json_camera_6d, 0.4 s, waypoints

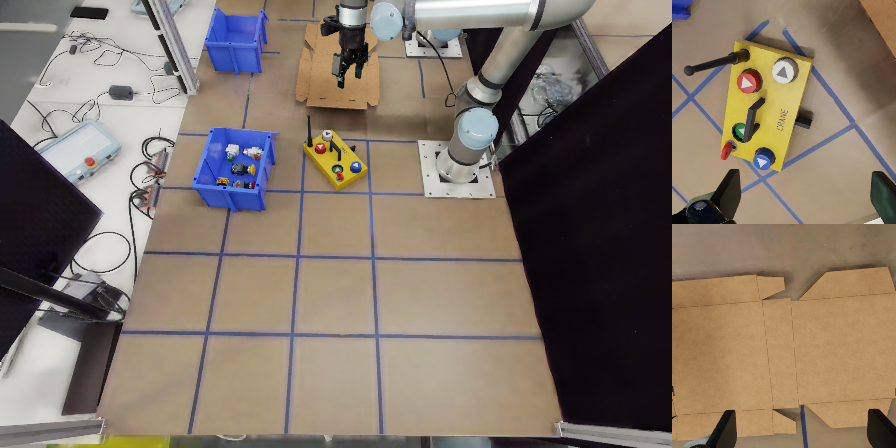R -32 -899 1259, 6 49 87, 12 -87 48, 87. L 43 -444 1087, -3 69 73, 62 -56 55, 88. Camera 1020, 3 -46 -89
{"right": {"position": [-0.032, -0.899, 1.259], "rotation": [-0.991, -0.075, 0.110, 0.119, -0.871, 0.477], "gripper": 0.087}, "left": {"position": [0.043, -0.444, 1.087], "rotation": [-0.785, -0.464, 0.411, 0.619, -0.560, 0.551], "gripper": 0.088}}

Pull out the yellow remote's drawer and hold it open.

{"right": {"position": [-0.032, -0.899, 1.259], "rotation": [-0.991, -0.075, 0.110, 0.119, -0.871, 0.477], "gripper": 0.087}, "left": {"position": [0.072, -0.408, 1.118], "rotation": [-0.425, -0.620, 0.660, 0.897, -0.190, 0.399], "gripper": 0.088}}
